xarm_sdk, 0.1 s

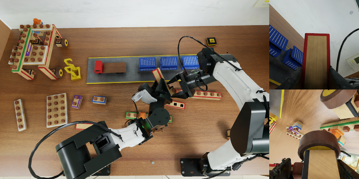R 306 -104 141, -10 77 -63, -80 -43 -41, 53. L 325 -57 179, 99 -15 -6, -5 -61 79, 31. Camera 60 36 785, 36 1 -93, 0 -100 -1
right.set_servo_cartesian([306.2, -104.3, 141.1, -146.8, 41.5, -38.4])
right.set_gripper_position(478)
left.set_servo_cartesian([324.8, -56.7, 178.5, 94.1, -37.6, 78.9])
left.set_gripper_position(278)

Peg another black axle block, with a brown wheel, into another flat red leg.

right.set_servo_cartesian([306.1, -105.4, 140.3, -147.3, 41.4, -38.8])
right.set_gripper_position(586)
left.set_servo_cartesian([324.6, -56.7, 178.4, 94.1, -37.6, 78.9])
left.set_gripper_position(0)
